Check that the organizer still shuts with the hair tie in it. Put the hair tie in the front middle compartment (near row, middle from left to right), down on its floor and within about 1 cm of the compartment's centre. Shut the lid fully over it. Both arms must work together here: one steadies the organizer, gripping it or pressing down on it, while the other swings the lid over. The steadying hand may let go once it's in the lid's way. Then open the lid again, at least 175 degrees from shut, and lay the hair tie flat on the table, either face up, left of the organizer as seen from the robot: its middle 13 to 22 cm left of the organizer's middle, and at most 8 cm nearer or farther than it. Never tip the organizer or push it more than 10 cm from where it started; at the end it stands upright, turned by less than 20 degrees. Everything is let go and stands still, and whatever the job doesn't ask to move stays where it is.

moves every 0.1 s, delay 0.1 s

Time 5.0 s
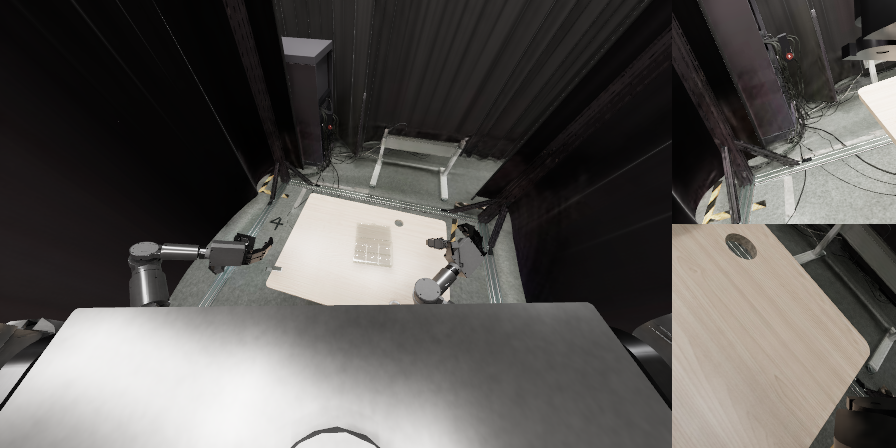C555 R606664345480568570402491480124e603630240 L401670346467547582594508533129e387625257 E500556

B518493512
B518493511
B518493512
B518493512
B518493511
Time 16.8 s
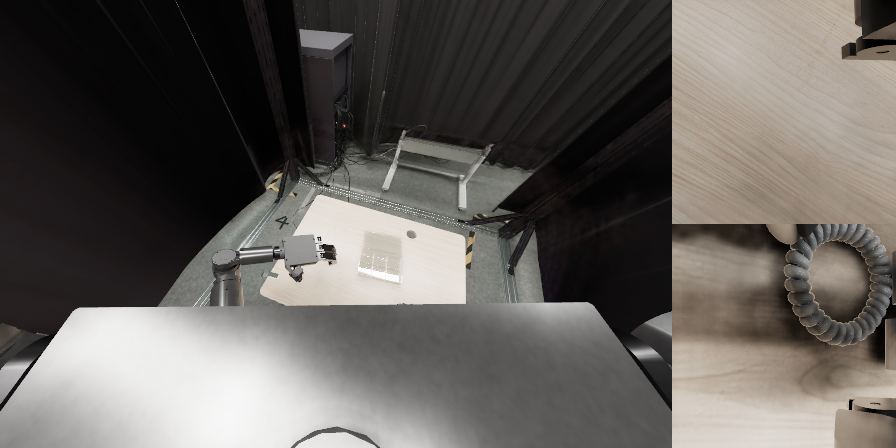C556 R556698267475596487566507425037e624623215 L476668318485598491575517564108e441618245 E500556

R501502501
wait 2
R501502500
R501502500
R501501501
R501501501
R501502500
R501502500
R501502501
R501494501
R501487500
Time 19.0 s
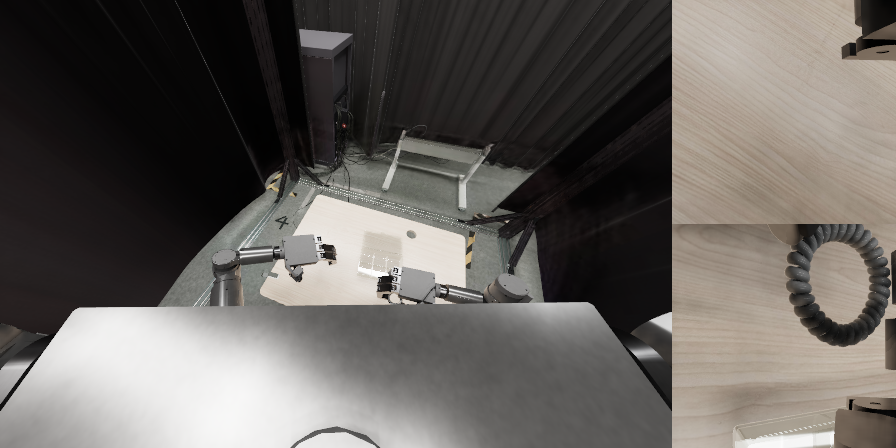C556 R549677295485597480569496427035e634622230 L476668318485598491575517564108e441618245 E500556

R491495546499498497500
R492496543499499496500
R494497531
R496497521500499499500
R497499509e501497513
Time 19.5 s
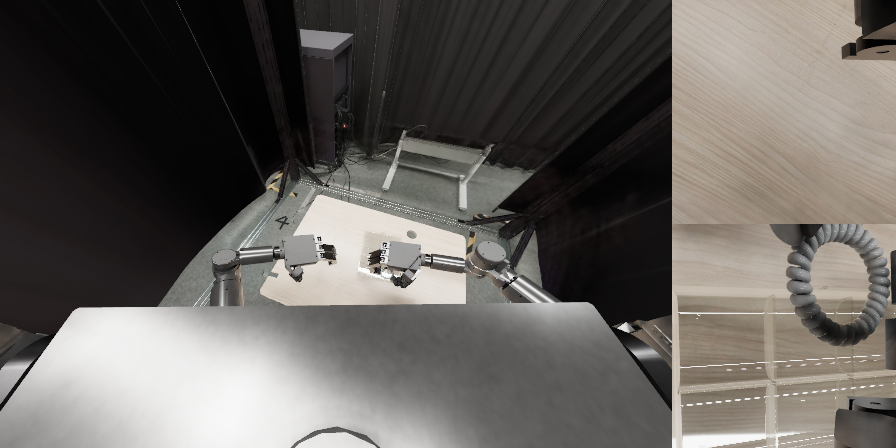C556 R546676313490597478570491429035e632622249 L476668318485598491575517564108e441618245 E500556

hold
hold
hold
hold
R499506503500497500500
R497511506500493500500
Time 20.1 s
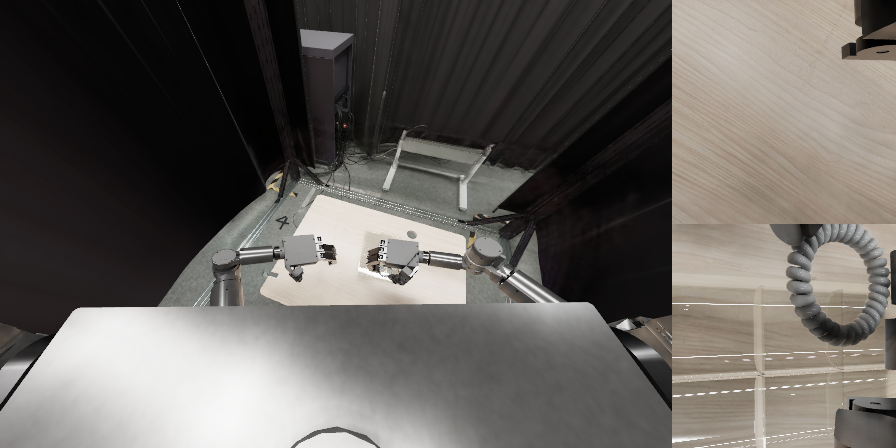C556 R546677314491597478571491431035e630621256 L477668318485598491575517564108e441618245 E500556

R495518509499489500500
R494523514499486500500
R494518509499491501500
R495512504500497501500
R498512501
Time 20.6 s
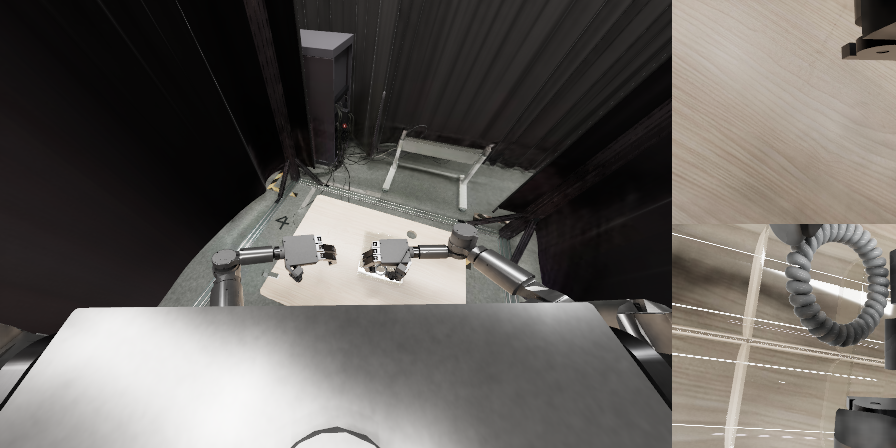C555 R543687319494597476582491443034e620620270 L476668318485598491575517564108e441618245 E500556

R499511500
R499504500500500500518
R500498501500500500518
R500499500500500500510
R500500500
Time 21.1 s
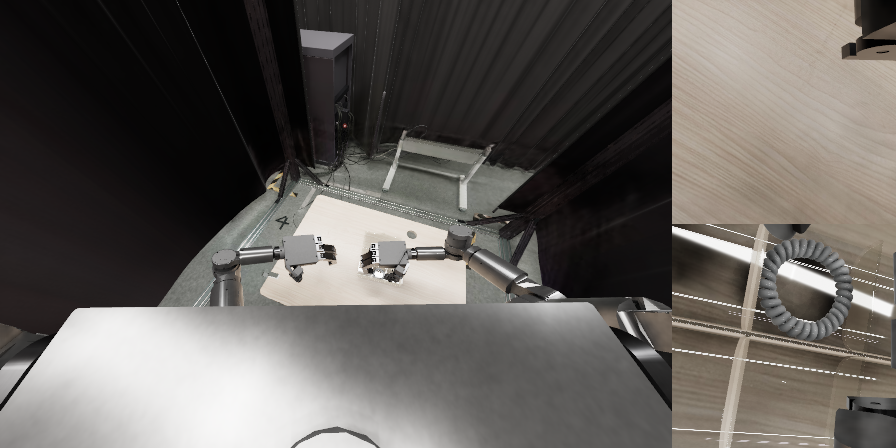C555 R543689319494597477582491443043e619620270 L476668318485598491575517564108e441618245 E500556

R500492499499503499507
R499484498498506498507
R499474495498509497517
R498465494497513496514
R499472495498510496512
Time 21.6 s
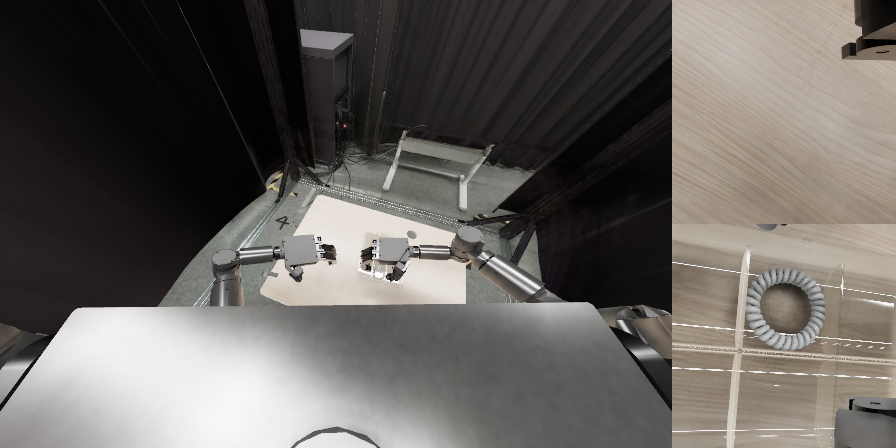C556 R541677317494596472572485433061e627620263 L476668318485598491575517564108e441618245 E500556

R501481498500507497508
R502491500500504498500
hold
hold
hold
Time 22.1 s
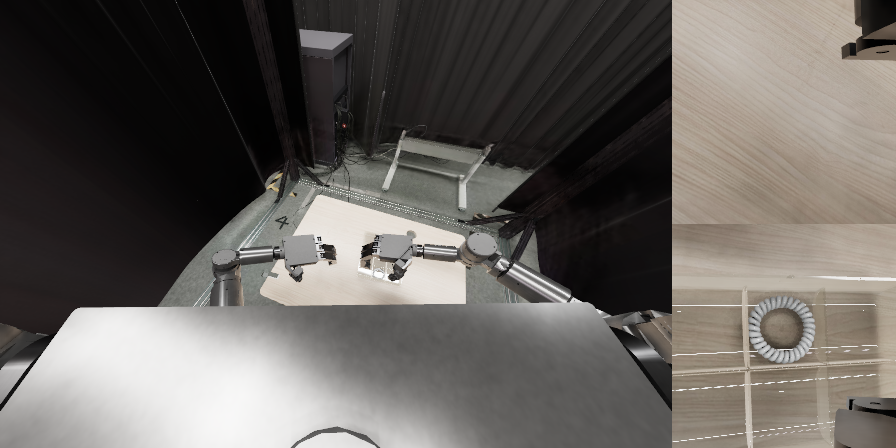C556 R542672316496596472568482429068e636616262 L476668318485598491575517564108e441618245 E500556

hold
R504498507501500497505
R508495513501500494505
R517490526502500488513 L507502501
R524487537503501482512 L514504501
R527485545505500478520 L527509502499501500500
R530483553506500475516 L538513503e502498502
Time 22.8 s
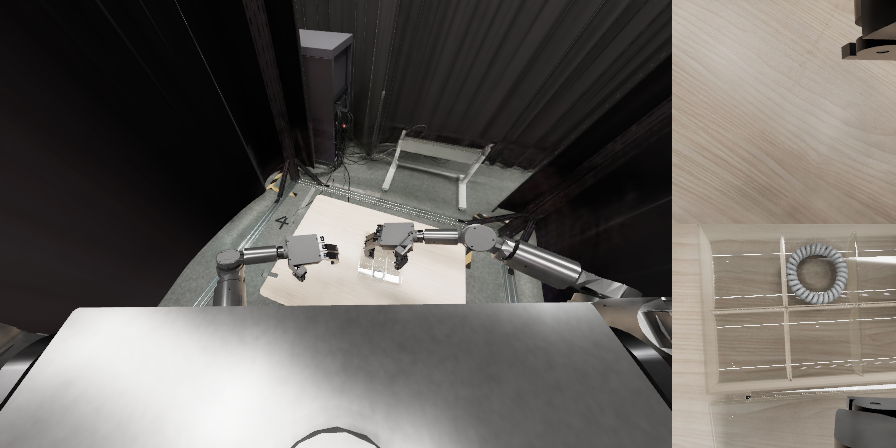C556 R551667331520594473560467427091e637606277 L482671318485598490575518564108e443616246 E500556

R511491548504499477515 L548515503500502500500e502497505
R490499541503498481511e449503532 L553517504500503500500
R468509529500499487508e435513524 L547517504
R453517520498499491505 L538515504500501500500
R459520511498499494500 L525519500e495500513
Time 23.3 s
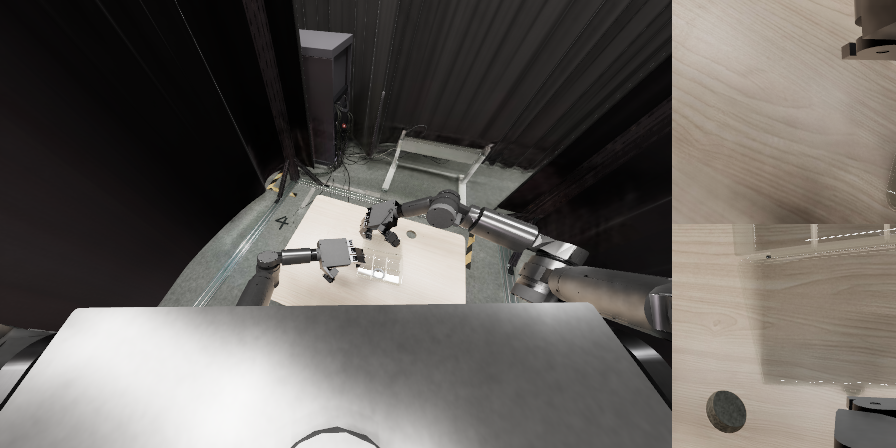C555 R543669350549584475547450427108e618602293 L508680320485598491577518561108e445613250 E500556

R472520506499499496500 L514522499e491504511
R485523501e469513493 L506519499
R494527498e479518487 L502514499
R496523497 L500510500
R498519497 L498509502
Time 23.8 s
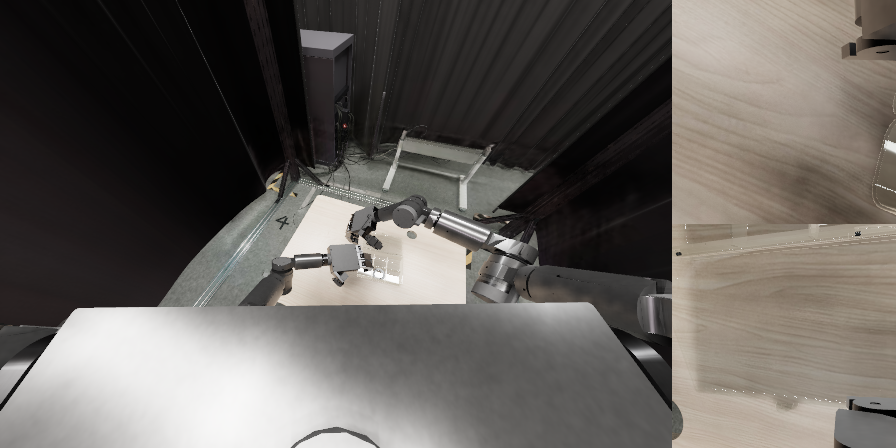C555 R536681351553581476546448428108e600605294 L512688320485599491578517561108e443613255 E500556

R500510499 L499505501
L499501502
L499502500
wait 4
L498501500
L498501500
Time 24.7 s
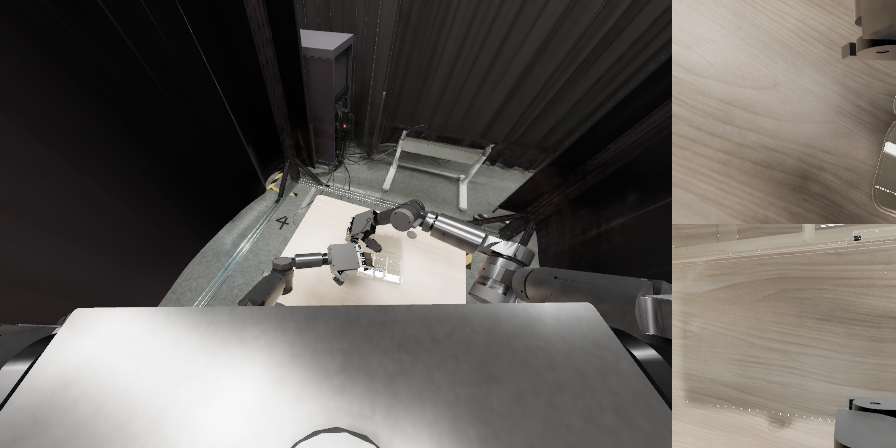C555 R536684351553581476546448428108e599605293 L512688321486599492578516561108e442613257 E500556

L499502500
hold
hold
hold
R505501496 L499503500
R510502493 L499504500
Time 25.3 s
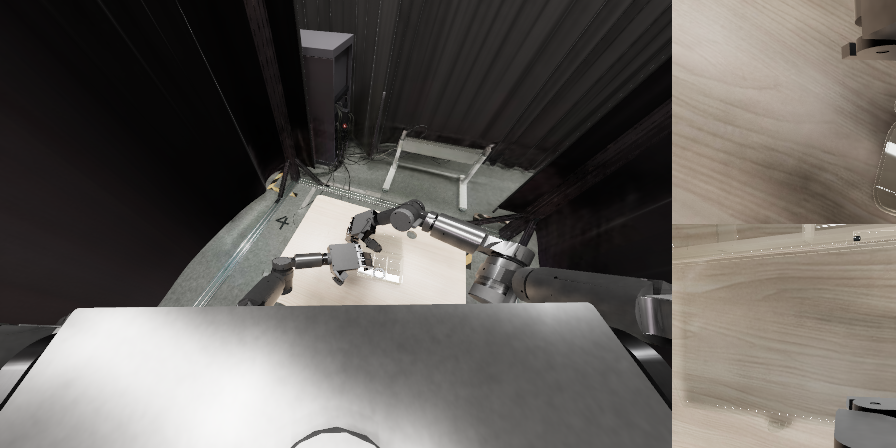C555 R536683351552582476547449428108e600606293 L513688321486599492578516561108e442613257 E500556

R507502496 L499503500
R502501499 L499503500
L498503500
L498502500
L498502500
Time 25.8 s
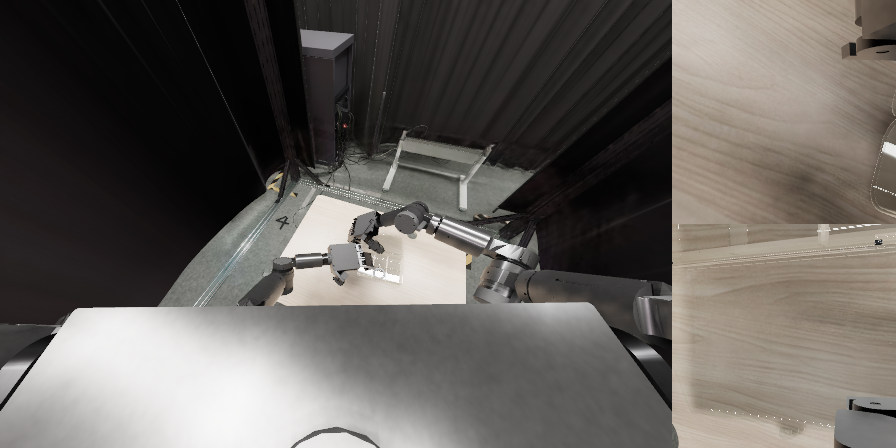C555 R538684350552582475546448428108e602607292 L513688321487599492578516561108e442613257 E500556

L498503500
L499503500
L499502500
L498502500
L498503500
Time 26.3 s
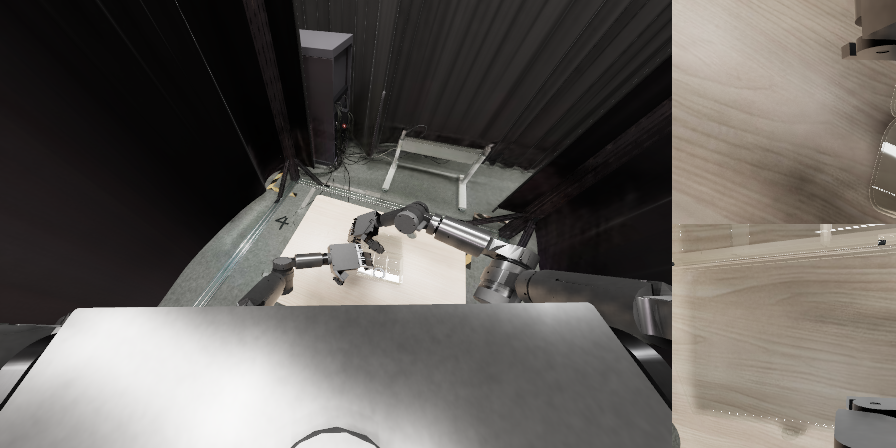C555 R539684350552582475546448428108e602607292 L513688321486599492578516561107e442613258 E500556

L498503500
L498503500 B500499506
L499502499 B500499507
L499502499 B500499509
L498503499 B500499510
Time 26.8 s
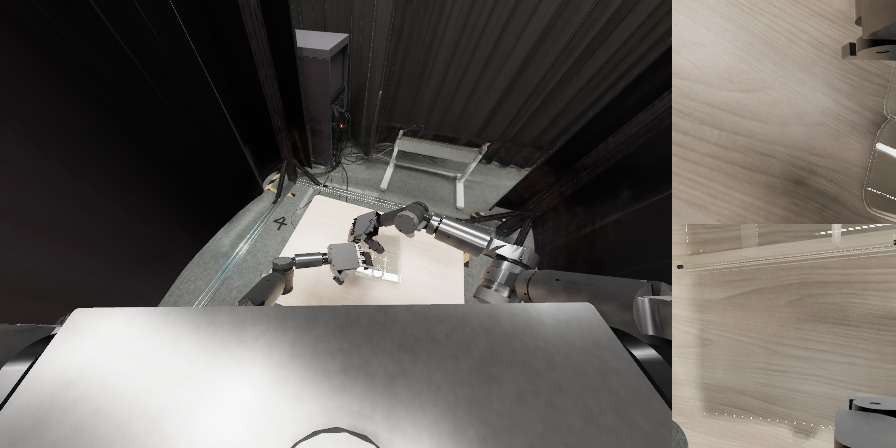C555 R538684350552582475546448428108e602607292 L513688321486599493578515561106e442613258 E500556

L498503499 B500499511
L499503499 B500499512
L499503499 B500499513
L499502499 B500499514
L498502499 B500499515
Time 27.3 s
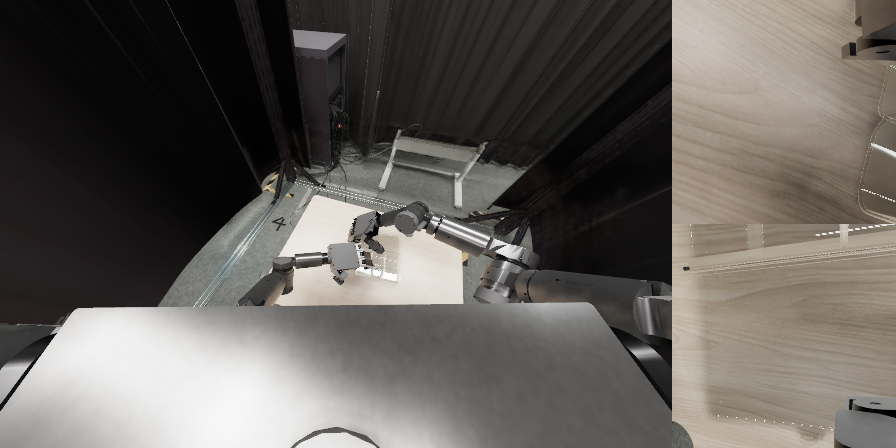C555 R538684351553582476547448428109e602607294 L513688323486599493577515561105e443613258 E500556

L498503499 B500499516
L499503498 B500499516
L499503498 B500499517
L499502499 B500499516
L499501499 B500499516
L499501498 B500499517
L499502498 B500499517
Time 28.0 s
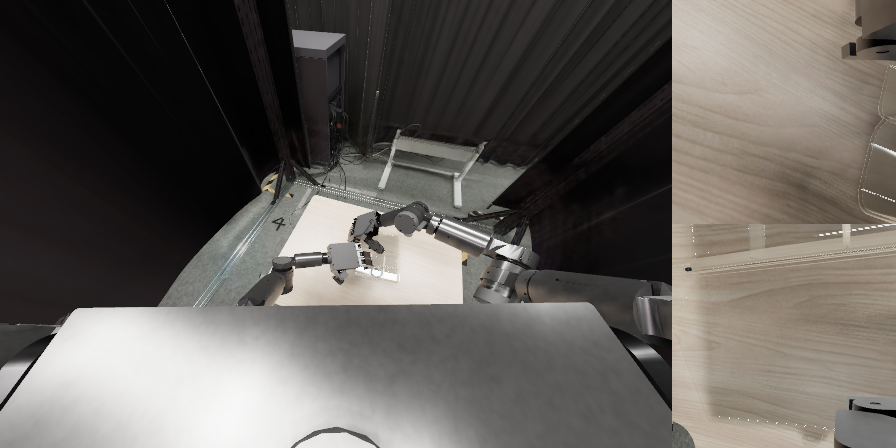C555 R538684351553582476547448428109e602607294 L512688323486599493577515562105e442613258 E500556

L499502498 B500500516
L499502499 B500500511
L499502500 B500500506
L499502500
L499502500
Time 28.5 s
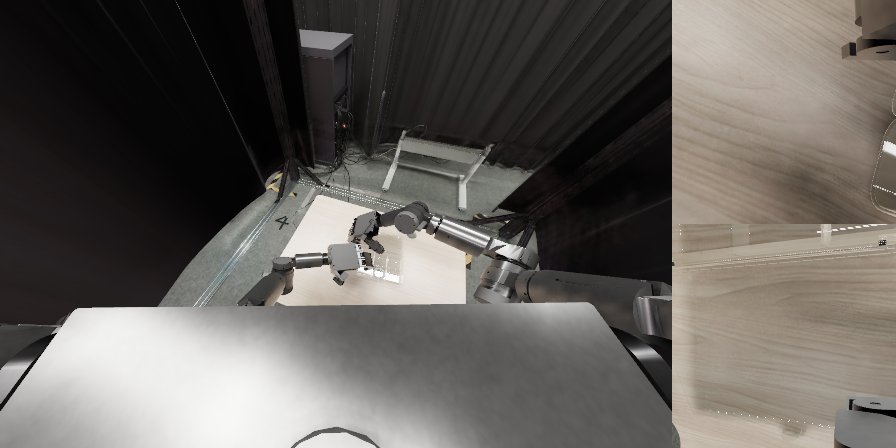C555 R538684350553581475546448428109e603607292 L513688321486599492578516561108e442613257 E500556

L498502500
L498502500
L499502500
L499502500
L499502500
L499502500
R508501498 L498502500
R515501496500501500500 L498502500
R511499497
R507499499
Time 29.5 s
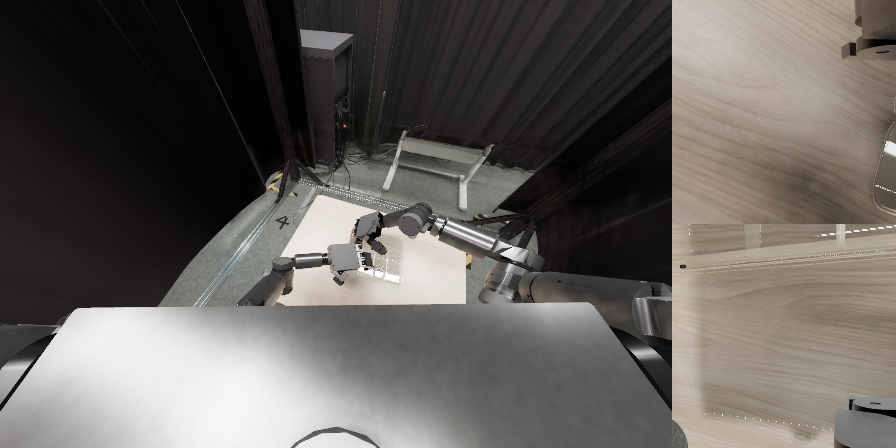C555 R542684348552581475546448428109e605608291 L513688321486599492578516561108e442613257 E500556

R503494501500500500495
R501490502500500500495e498502498
R499502501e493504496
R498514501
R505510499499500501496
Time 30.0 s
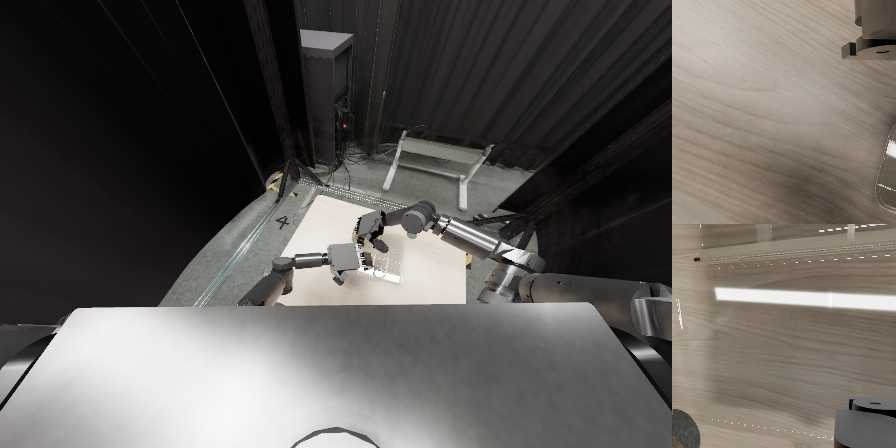C555 R543684349553581475546448428105e606609290 L512688321486599492578516561109e442613257 E500556

R512503497
R510497502
R506493506
R504488511501500500495
R503486515501500500495
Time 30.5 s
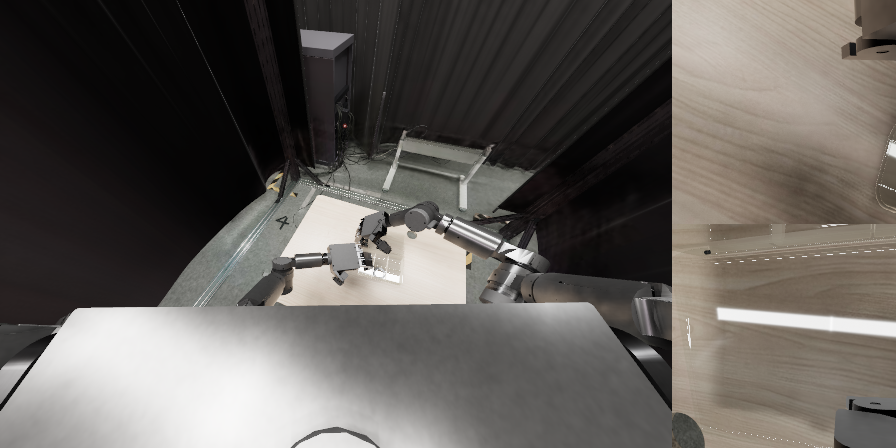C555 R546682350552581474546448428095e607607291 L512688321486599492578516561109e442613257 E500556

R503480518498504502496
R504474520497508503495
R502470513496512509500
R501467505495516514500
R499472495499518515500
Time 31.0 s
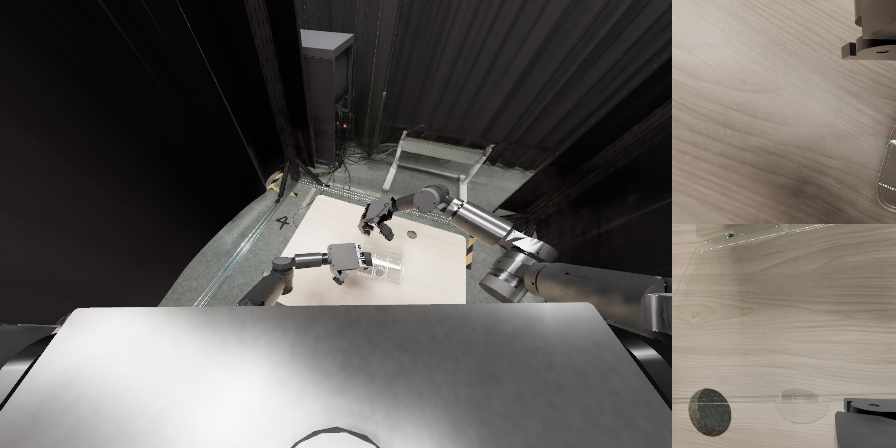C555 R548667358535585461539449423088e610606291 L512688321486599492578516561109e442613257 E500556

R498479489505518514500
R499488485506515511500
R499493486507513508500e484540449
R499496492504507504500e480527467
R498501496
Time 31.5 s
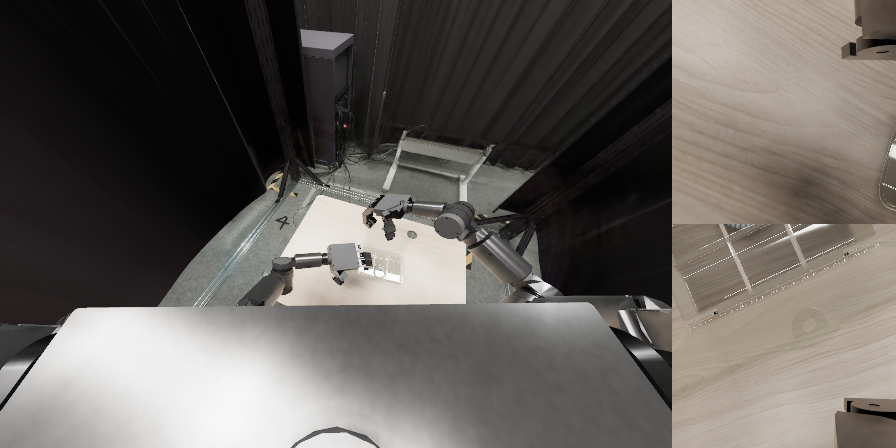C555 R546660351508593463527462411088e614619274 L512688321486599493578516561109e442613257 E500556

hold
hold
hold
R498505505504506504500
R495510509508511508500
R501511505510513509500
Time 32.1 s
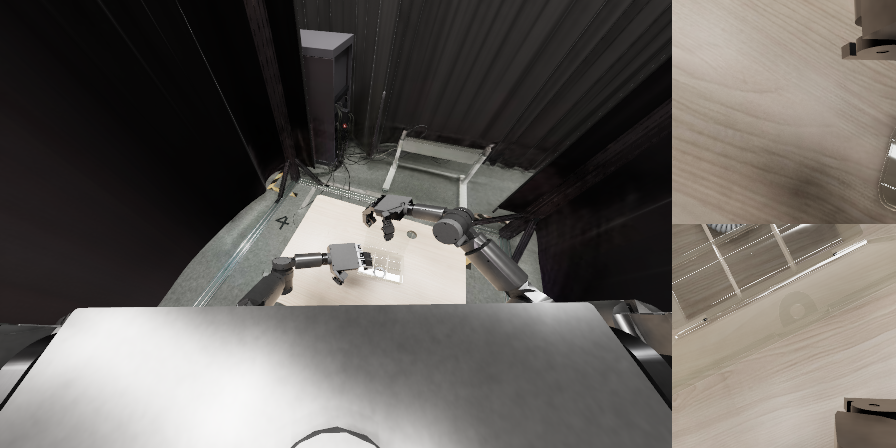C555 R545662354500595468521469407088e610624265 L512688321486599492578516561110e442613257 E500556

R507510500510514510500e471519449
R521506488509513508500e477516443
R530501478508513508500
R523498475506510505500
R511495473503506503500e485502458
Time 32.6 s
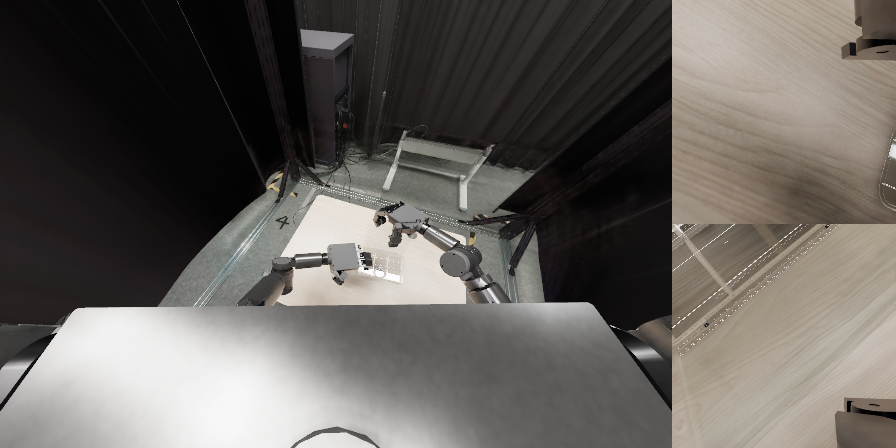C555 R556664348482597487501487401088e602631240 L512688321486599492578516561109e442613257 E500556

R501493475e480500469
R495492477 Le494504500
R495494480 L499494501e495504496
R496496481 L498487503
R495497482 L488480504501501501500
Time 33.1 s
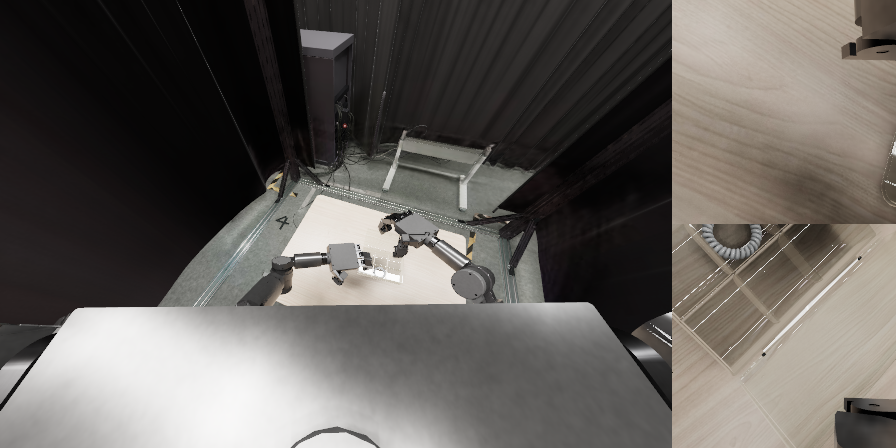C555 R555660336480597489500489401088e596630225 L511687321485598491577518561110e440615255 E500556

R495498483e487496483 L478474506
R496500483e488496483 L461477506
R496501483 L446482506
R495502483 L449487505
R495503482 L457489504
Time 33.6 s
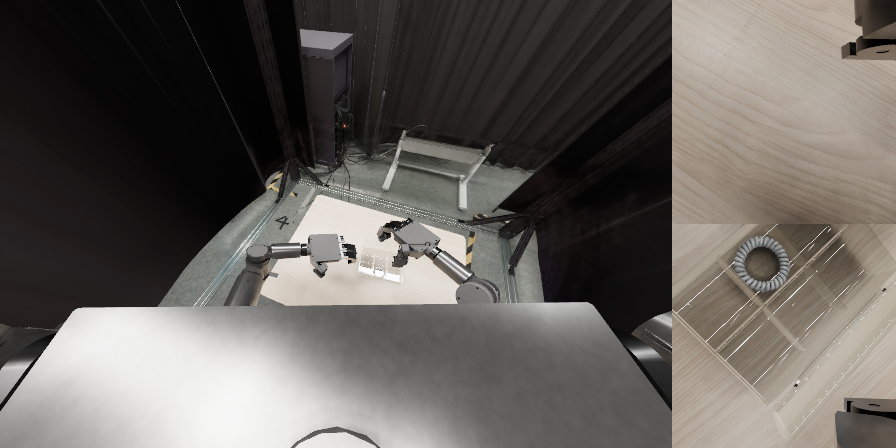C556 R552660327480597489500488401088e592628215 L490674324484598492578518561110e435619251 E500556

R495506479 L469492504
R494509477 L480495503
R494515476501500501500 L490497501
R494519477502500502500 L498499500
R495522479502500502500
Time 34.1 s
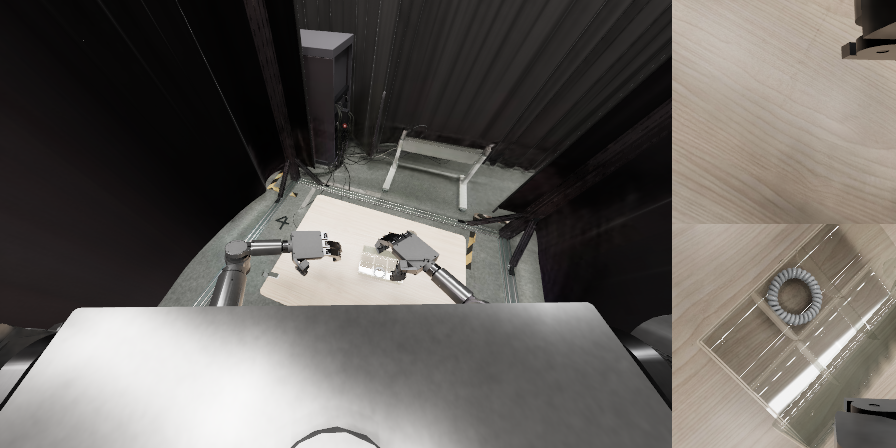C556 R549666315479597491500491400088e596625205 L480672325484598492578518560110e430622252 E500556

R496524481502500502500
R497523485502500501500
R498522489502500501500
R498520494
R500519496
